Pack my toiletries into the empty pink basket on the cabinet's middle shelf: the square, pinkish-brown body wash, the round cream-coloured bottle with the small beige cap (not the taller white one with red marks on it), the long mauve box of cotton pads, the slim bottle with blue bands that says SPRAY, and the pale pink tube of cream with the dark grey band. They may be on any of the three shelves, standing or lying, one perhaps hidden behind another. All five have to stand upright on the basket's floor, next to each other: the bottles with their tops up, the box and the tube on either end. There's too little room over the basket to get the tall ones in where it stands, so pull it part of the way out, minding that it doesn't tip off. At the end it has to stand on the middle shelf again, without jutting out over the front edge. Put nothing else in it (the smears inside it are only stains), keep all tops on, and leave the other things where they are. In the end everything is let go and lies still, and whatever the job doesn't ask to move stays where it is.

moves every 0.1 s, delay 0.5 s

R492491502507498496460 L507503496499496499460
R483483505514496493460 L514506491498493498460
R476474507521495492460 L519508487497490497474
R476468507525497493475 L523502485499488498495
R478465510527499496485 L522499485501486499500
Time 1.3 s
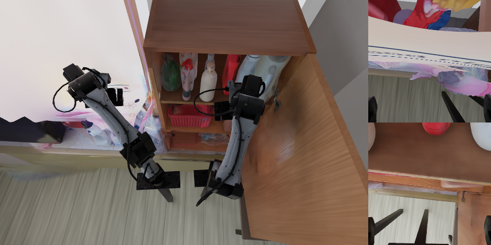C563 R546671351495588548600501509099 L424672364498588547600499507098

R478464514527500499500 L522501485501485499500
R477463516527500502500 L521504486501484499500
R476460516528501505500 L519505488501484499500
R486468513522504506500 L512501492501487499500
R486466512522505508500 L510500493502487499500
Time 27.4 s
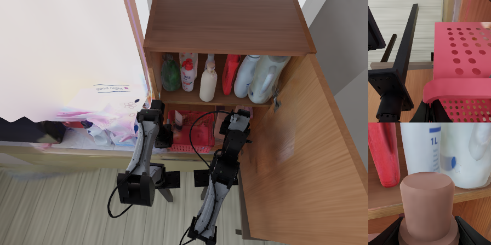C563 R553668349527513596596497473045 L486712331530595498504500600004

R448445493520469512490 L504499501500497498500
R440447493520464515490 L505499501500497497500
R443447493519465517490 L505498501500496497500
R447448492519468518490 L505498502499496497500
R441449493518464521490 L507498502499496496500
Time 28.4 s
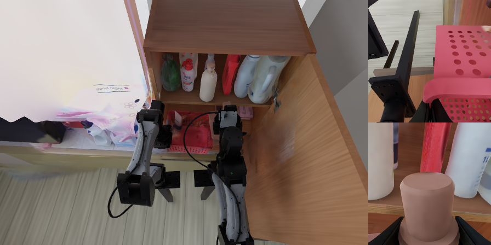C563 R542666351508514599598481495045 L484713330526597498508500600004

R443450491517465524490 L511496502500496493500
R445450491517466525490 L512496502500496492500
R445450491517467525490 L513496502500496492500
R440451491517464526490 L514495502500496492500
R442451491516464526490 L514495503500496492500
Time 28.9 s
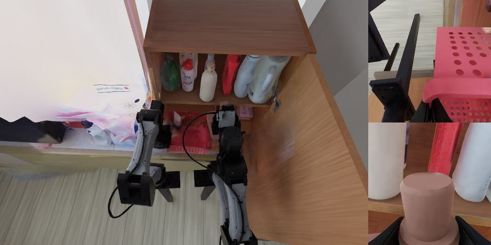C563 R540666351504515599598480499045 L483713330524597498507501600004

R446451491516466527490 L515495503500496491500
R441451491516464528490 L516494503500496490500
R441451491516464527490 L516494503500496490500
R442451491516465527490 L516494503500496490500
R441452491515464529490 L518494503500496489500
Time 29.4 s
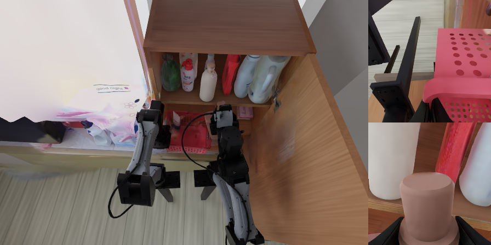C563 R538666351499514599597478504045 L482713330522598498507501600005

R442452491515465529490 L518494503500496489500
R443452490515465529490 L519494503500496489500
R444452490515466529490 L519493503500497488500
R442452490515464530490 L519493503500496488500
R442452490515464530490 L519493503500496488500
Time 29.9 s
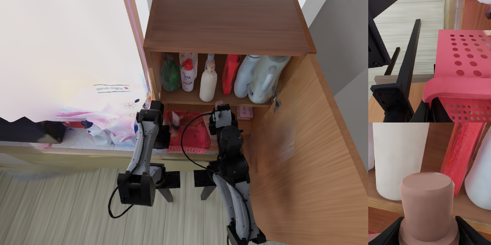C563 R536666351497514599597476507045 L481713330520598497507501600005

R442453490515465530490 L519493503501497488500
R442453490515465530490 L519493503500497488500
R443453490515465530490 L519493503500497488500
R442453490514464531490 L520493503500497488500
R442453490514464531490 L520493503501496488500
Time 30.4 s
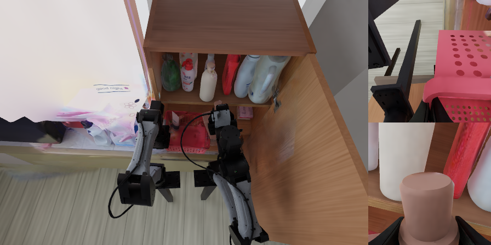C563 R535666352495514599597476508045 L481714330520598497507501600005

R442453490514464531490 L520493503501496488500
R443453490514464531490 L520493503500497488500
R443453490514464531490 L520493503500497488500
R442453490514464531490 L520493503500496488500
R442453490514464531490 L520493503501496488500
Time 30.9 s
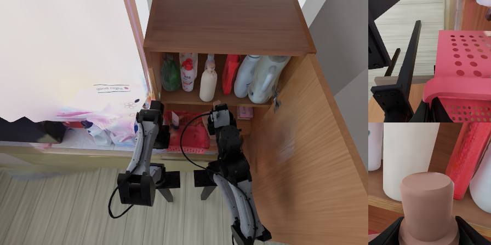C563 R534665352494514599596475509045 L481714330520598497507501600005

R442453490514465531490 L520493503500497488500
R442453489514465531490 L520493503500497488500
R443453489514465531490 L520493503500497488500
R444453489514465532490 L521493503501497487500
R441453489514464532490 L521493503501497487500
R441453489514464532490 L521493503500497487500
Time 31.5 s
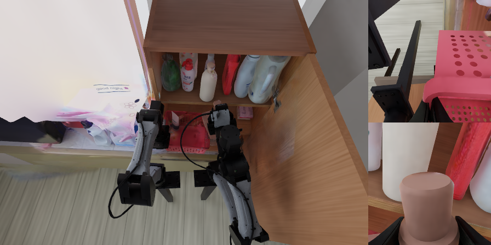C563 R535666352494515599596475509045 L481714330520598497507501600005

R442453489514464532490 L521493503500497487500
R442453490514464532490 L521493503500497487500
R442453489514464532490 L521493503501497487500
R442453489514464532490 L521493503501497487500
R442453489514464532490 L521493503500497487500
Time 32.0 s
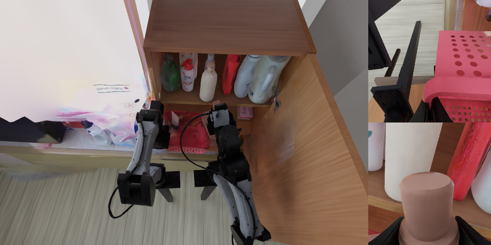C563 R534665352493514599596474511045 L480714330519598497507501600005

R443453489514464532490 L521493503500497487500
R443453489514464532490 L521493503500497487500
R442453489514464532490 L521493503501497487500
R442453489514464532490 L521493503501497487500
R442453489514465532490 L521493503500497487500
R442453489514465532490 L521493503500497487500
R443453489514465532490 L521493503500497487500
R500500500500500500490 L521493503501497487500
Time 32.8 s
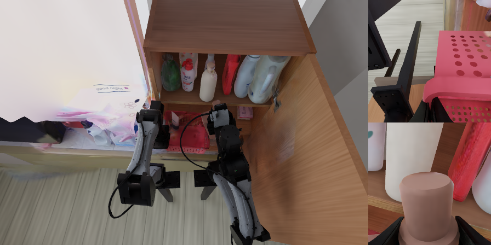C563 R534665352493514599596474511045 L480714330519598497507501600005

L521493503501497487500
R497499500 L521493503500497487500
R494493501503497502490 L521493503500497487500
R493485502506496503490 L519493503500497488500
R492481502508495504490 L518493503501498489500
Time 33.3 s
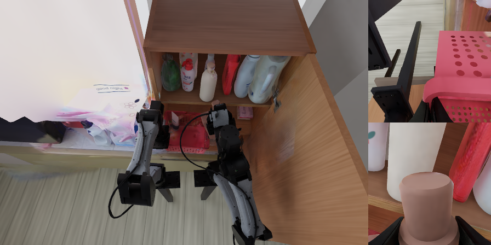C563 R533665352492514599596474511045 L480714330519598497507501600005

R491480502509495505490 L517493503501498490500
R490480502508495504490 L517493503501498490500
R491480502508495504490 L517493503501498490500
R492480502508496504490 L517493503501498490500
R493481502508496505490 L517493503500498490500
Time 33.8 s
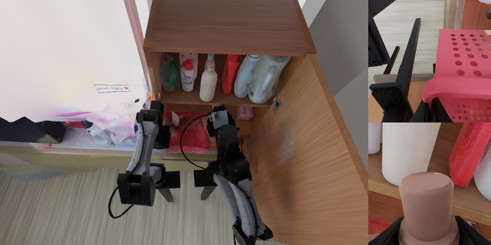C563 R535670351495521598595472511045 L481714330521598497506501600005

R494481502508496505490 L517494503500498490500
R494481502508497505490 L517493503501498490500
R493482501508496505490 L516493503501498490500
R494483501507497504490 L516493502501499490500
R495484501507498505490 L516494502501500491500
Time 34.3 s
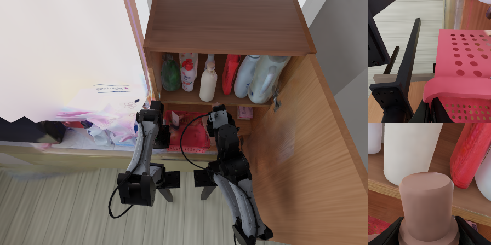C563 R534670351495521598595471511045 L481714330521598497505501600005

R495485500507498505490 L515494502501500491500
R496485500506498505490 L515494502501500491500
R497485501506499506490 L515494502501500491500
R497485501506499507490 L515494502501500491500
R497485500506499507490 L515494502501500491500
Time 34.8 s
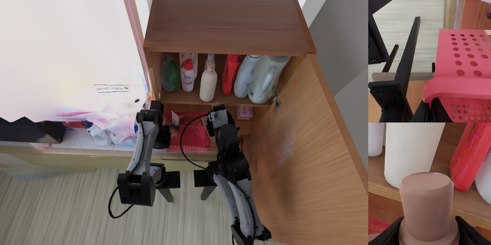C563 R534669352494520598595471512045 L482713330522597498504502600005

R502489500505502506490 L515494502501500491500
R511495500502507504490 L515494502501500491500
R515499499500509503490 L515494502501500491500
R514499499501509503490 L515494502501500491500
R512498499501507503490 L515494502501500491500
R510498499501505501490 L514494502501501491500
R509498498501505501490 L514494502501501491500
R507498498501504501490 L514494502501501492500
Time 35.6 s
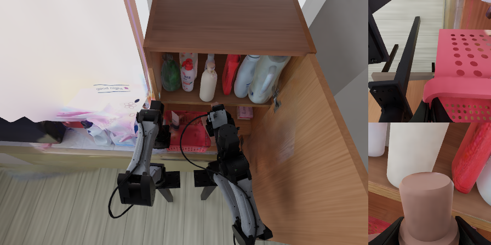C563 R534669352494520598595471512045 L482713330522597498503502600005

R506498498501504500490 L513495502501501492500
R506498498501504500490 L513495502501501492500
R506498498501504500490 L513495502501501492500
R506498498501503500490 L513495502501501492500
R506498498 L512495502501501493500
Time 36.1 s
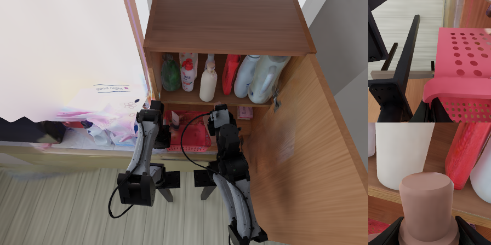C563 R536669352497520598596473509045 L482713330523597498503502600005

R504499499 L512495502501501493500
L512495501501501493500
L511495501501501493500
L511495501501501494500
L510495501501502494500
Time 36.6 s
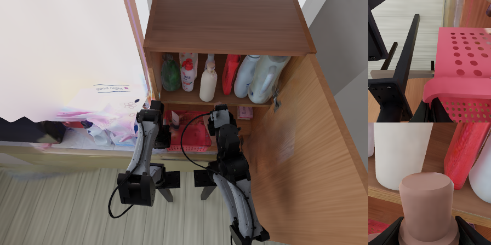C563 R536669352498520598596474507045 L483713330524597498502502600005

L510495501501501494500
L510495501501501494500
L510495501501502494500
L510495501501502494500
L510495501501501494500
L510495501501501494500
L510495501501502494500
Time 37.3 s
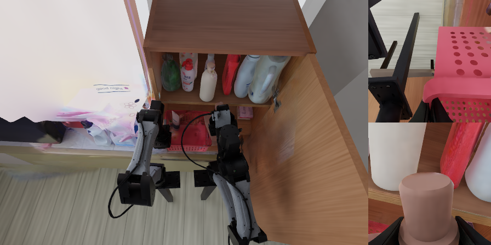C563 R537669352499519598596474506045 L483713330525597498502501600005

L510495501501502494500
L509495501501501494500
L509495501501501495500
L509496501501501495500
L508496501501501495500
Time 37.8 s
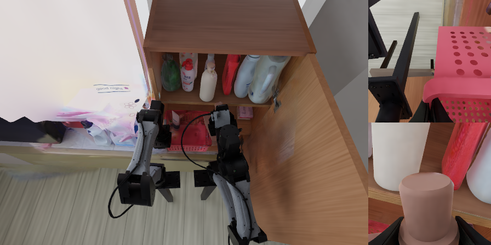C563 R537669352498519598596473507045 L483713330525597498502501600005

L508496501501501495500
L508496501501502495500
L508496501501501495500
L508496501501501495500
L508496501501501495500
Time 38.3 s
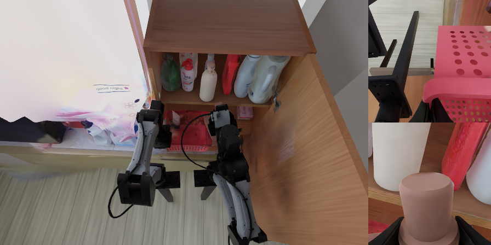C563 R537669352498519598596472507045 L484713331526597498502501600005

L507496501501502495500
L507496501501502495500
L507496501501501496500
L507496501501501496500
R507500499500504501490 L507496501501501495500
R513498499500508502490 L507496501500501495500
R519495498501511502490 L507496501501502496500
R521493497502512502490 L506496500500502497500
R524488495503514502490 L504496500
R523483493505513502490 L501498499
R522473490507513502490 L498498498
R523464487510513503490 L496499497
R517451485513510504490 L495499497
R513442485515508505490 L495500497500500503500
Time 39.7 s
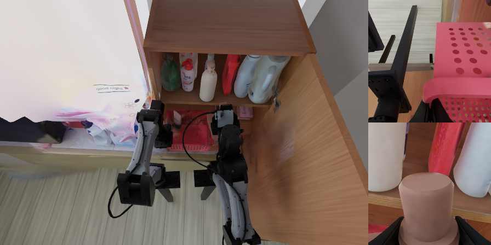C563 R542669352509519598597477495045 L486712331531595499503500600004

R499439489515500506490 L495500497500500503500
R488440494514493507490 L495501497499500503500
R479445499512487506490 L495501497499500503500
R473450502511483506490 L495501497499500503500
R467457504509479504490 L495501497
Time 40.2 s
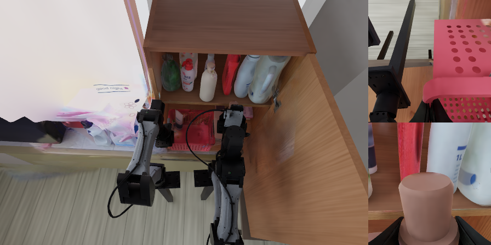C563 R550660348523512597597487479045 L487712332533594500503499600004

R463462504508477504490 L495501497
R461467503507476502490 L495501497
R461469502507476501490 L496501497
R473472499508484500490 L497500497
R477474498508487500490 L497500497
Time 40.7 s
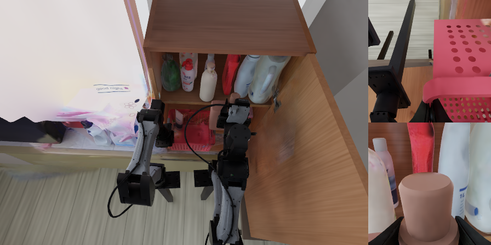C563 R542645348506504600600500494045 L487712332533594500503499600004

R479474497509488500490 L497500497
R483474498509490500490 L497501497
R491474500509495500490 L498501497
R491476499509495500490 L498501497
R491476498509495500490 L498501497
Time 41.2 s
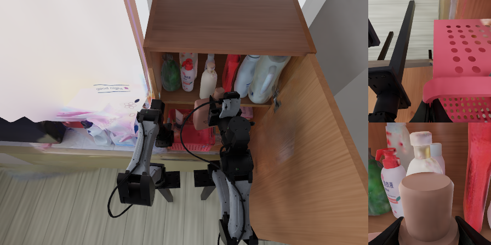C563 R527643350475506597597505524045 L487712332532595500504498600004

R491477497509495500490 L498501497
R492478498509496500490 L499501497
R493480499509496500490 L499501497
R494481501508497500490 L499501497
R495482502508498500490 L499501497
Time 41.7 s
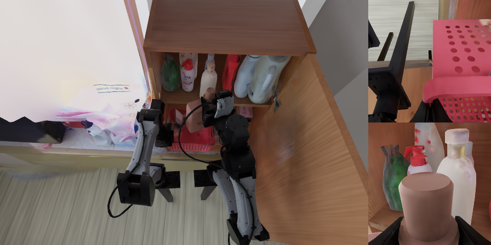C563 R521643349463506593593506537045 L487712332532595500504498600004

R496484502507499500490 L499501497
R498484503507500500490 L499501497
R502485504507502500490 L499501497
R504485505507504500490 L500501497
R504485505507503499490 L500501498
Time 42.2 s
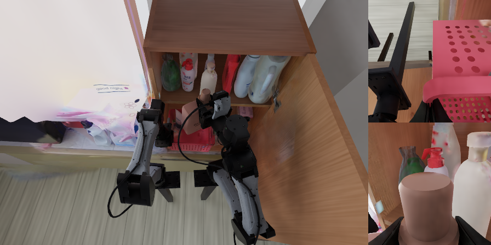C563 R517642348456505590590506544045 L487712332532595500504498600004

R505485505507504499490 L500501498
R505486505506504499490 L500500498
R504488503505503499490 L500501498
R504489502505503499490 L500501498
R504489500505502500490
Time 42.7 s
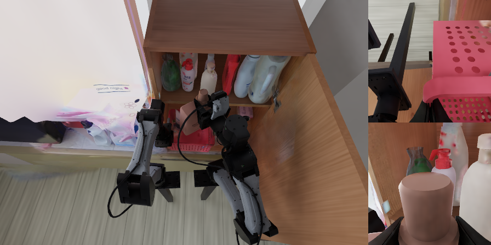C563 R515642347452504588588506547045 L486712332531595500504498600004

R503489499505501500490
R502489498505500501490
R500489497504500501490
R498489497504499502490
R498490497504498502490
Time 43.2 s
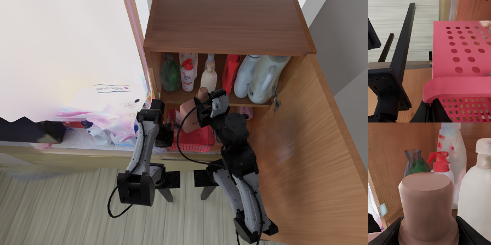C563 R516641349454504589589504546045 L486712332531595500504499600004

R500490497504500502490
R500490498504500502490
R500490497504499502490
R501491498503500502490
R501491498503500502490
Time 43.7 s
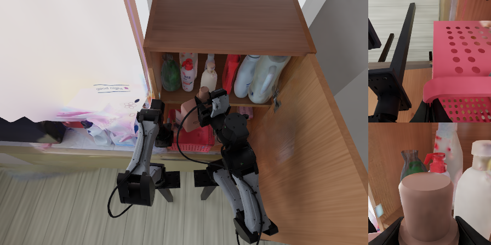C563 R516641349455503589589503545045 L486712332531595500504499600004

R499491497503499502490
R500493499503499501490
R500494499
R499495499
R498495499
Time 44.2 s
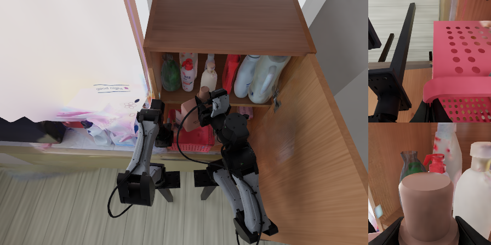C563 R517640349456503590590503544045 L486712332531595500504499600004

R498495499
R499495500
R499495501
R500495501
R500495501
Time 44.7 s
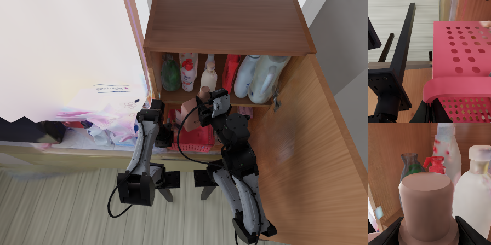C563 R517640348456502590590503544045 L486712332531595500504499600004

R500495501
R500495501
R500495501
R502510501501502500490 L500499500500500500490
R503525502499504499490 L500498500
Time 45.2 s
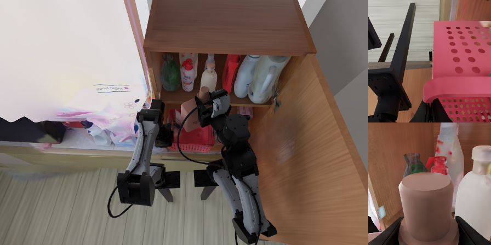C563 R516639348455502589589503545045 L486712332531595500504499600004

R503531503498504498490 L500498501
R505543508498507498490 L500497501
R509546511501510499490 L500496501
R509546514501511499490 L500495502
R509544515504511500490 L500494502
R509538515508511502490 L500494502
R508523512509510502490 L501493502
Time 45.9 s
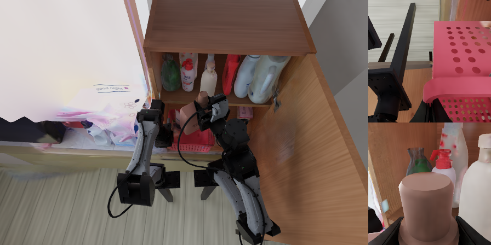C563 R516645346454501589589503546045 L486712332531595500504499600004

R505521511506508502490 L501494503
R502520510505506501490 L500494503
R502527512504506502490 L500494504
R501537514500507500490 L500494504
R501542515497508499490 L501494505
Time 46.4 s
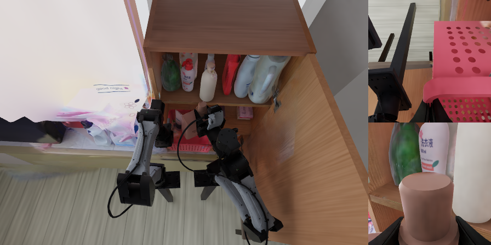C563 R517666350460501592592502540045 L486712332531595500504499600004

R502543515496509500490 L501495507503502499497
R505531512497508501490 L501496508504502499497
R509526514497511502490 L501498509505502499497
R511524515496514502490 L502499508505502499497
R514522519496519502490 L502500508504502499497
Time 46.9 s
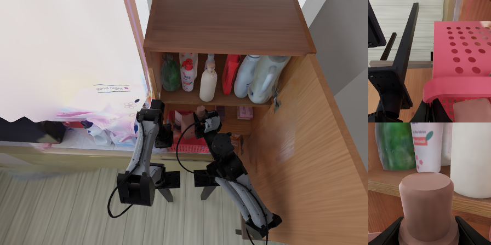C563 R515678353464502593593502536045 L486711330531595497502502600004

R517524523496523501490 L502500508504502499497
R518518521498524500490 L501500508504502499497
R520511518502524500490 L501500508504502499497
R519503512505522500490 L502500507504502499497
R517500509506520501490 L502500507504502499497
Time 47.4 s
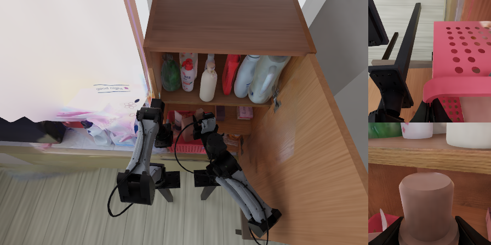C563 R516689358473508596596503527045 L486710330531595496502503600004

R516501506506518500490 L501500506503501499497
R515505504504517499490 L501500506
R514508502503517498490 L502500504
R513510501503516497490 L501499502
R513514500502513497490 L501500501
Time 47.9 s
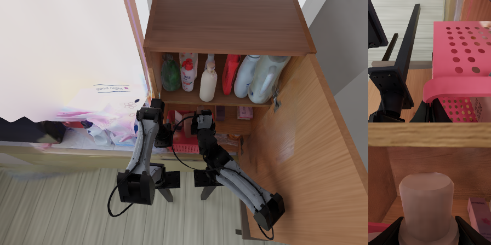C563 R519693364493510599600501507045 L486710331530595497504502600004

R514516499501511496490
R513518498499508496490 L501500496
R511520498498507495490 L500500495
R510522499497506494490 L500500494
R509525499496505493490 L500500494
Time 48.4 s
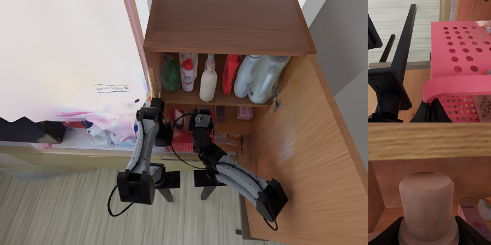C563 R520693366506504600600503494045 L486710333530595500505498600003

R507525499496504493490 L500500494
R506524498495504493490 L500500494
R506522498495504493490 L500500494
R507520498495504493490 L500500494
R508520498495504493490 L500500494
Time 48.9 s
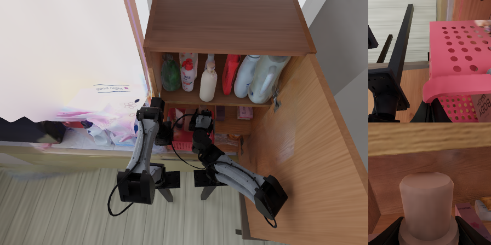C563 R521693367510501600599506490045 L486710334531595501505497600003

R507520498495504493490 L500500494
R506518498495503493490 L500500494
R505513499496502494490 L500500494
R503506499498501496490 L500500494
R500503499498500497490 L500500494
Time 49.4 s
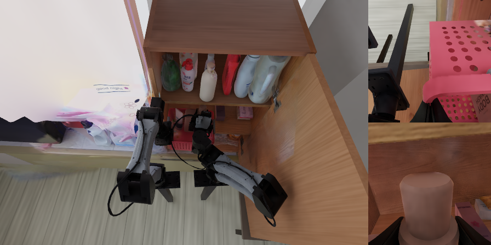C563 R521695367510501599599506490045 L486710334531595501505497600003

R500503499 L500500494
R500503500 L500500495
R501503500 L500500495
R500503500 L500500495
R500503500 L500500495
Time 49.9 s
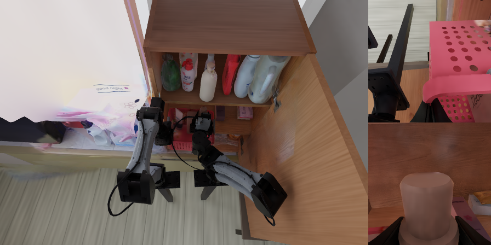C563 R523699366513503599599501487045 L486710334531595501505497600003

R499503500 L500500496
R500503500 L500500496
R499503500 L500500496
R500503500 L500500496
R500502500 L500500496
R500502500 L500500496
